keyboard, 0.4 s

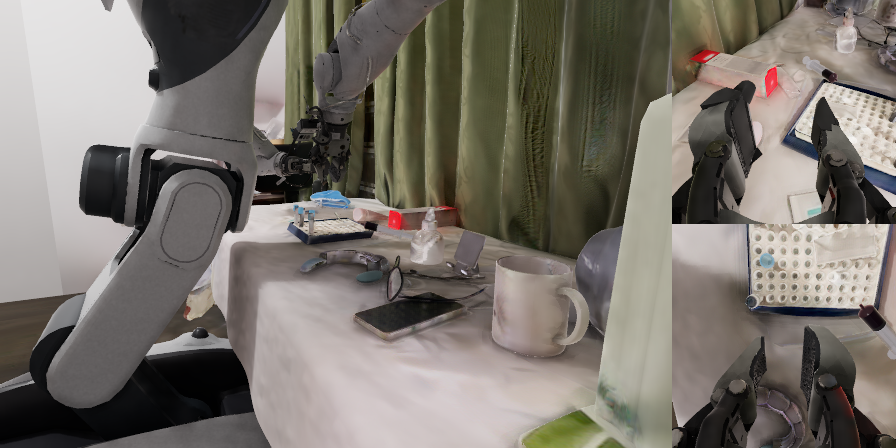R -21 100 1006, -14 92 37, 92 -2 39, 25. L -45 93 1285, 75 0 -66, -66 -2 -75, 37. Camera 259, 0 21 98, 100 0 0

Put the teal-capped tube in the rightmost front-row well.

R> d5 r8 s1
